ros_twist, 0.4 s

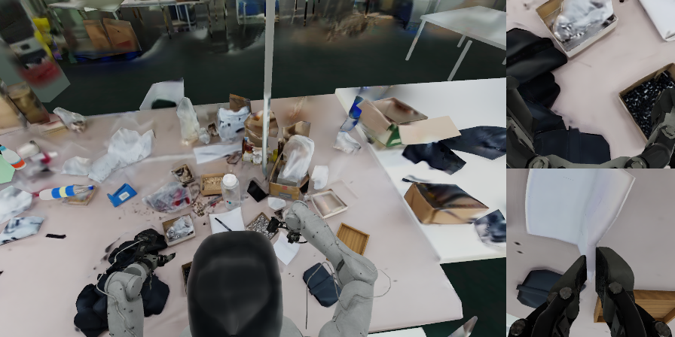R 502 -252 88, 2 1 -100, 86 -50 2, 8. L 453 350 190, 77 -20 -61, -27 -96 -2, 120. Camera -62 -44 1230, 68 -3 -73, -8 -100 -3

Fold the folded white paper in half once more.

right_twist: {linear: {x: -0.074, y: 0.039, z: -0.081}, angular: {x: 0.00, y: 0.04, z: 0.00}}
right_gripper: {position: 0.000}
left_twist: {linear: {x: 0.000, y: 0.000, z: 0.000}, angular: {x: 0.00, y: 0.00, z: 0.00}}
left_gripper: {position: 0.120}
